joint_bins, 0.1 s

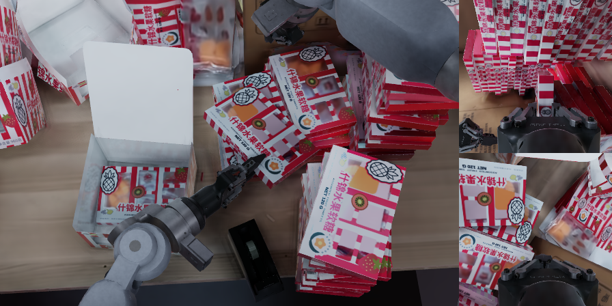R joints -142 -54 90 59 18 1 -60, 692 -322 279, 31 6 -95, 90 29 31, 0. L joints 40 -71 22 -87 57 -20 16, 493 -221 196, 32 -91 -25, -9 23 -97, 24. Camera 148 -7 1191, 36 -15 -92, -40 -92 0

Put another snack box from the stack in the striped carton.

128 128 128 128 128 128 128 0 126 131 124 116 120 131 140 26
